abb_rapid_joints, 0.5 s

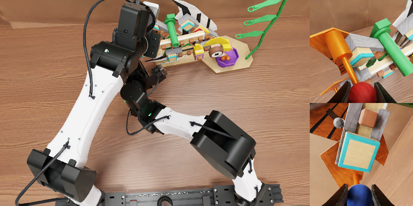R joints 51 122 73 36 49 76, 455 87 190, 99 2 -10, -8 -41 -91, 25. L joints -25 102 105 -43 -4 -3, 464 44 321, 71 -27 -65, -36 -93 -1, 26. Camera 44 46 888, 34 -2 -94, -6 -100 0
T_ROB_R: MoveAbsJ [51.2,122.3,72.8,36.0,48.9,76.0], vmax, fine, tool0;
T_ROB_R: g_MoveTo 25.3;
T_ROB_L: MoveAbsJ [-25.4,101.6,104.9,-43.0,-4.3,-3.1], vmax, fine, tool0;
T_ROB_L: g_MoveTo 25.9;

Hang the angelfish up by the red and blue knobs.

T_ROB_R: MoveAbsJ [49.3,125.0,69.1,38.4,47.6,75.0], vmax, fine, tool0;
T_ROB_R: g_MoveTo 22.7;
T_ROB_L: MoveAbsJ [-25.1,102.0,105.7,-44.1,-3.9,-2.8], vmax, fine, tool0;
T_ROB_L: g_MoveTo 20.8;
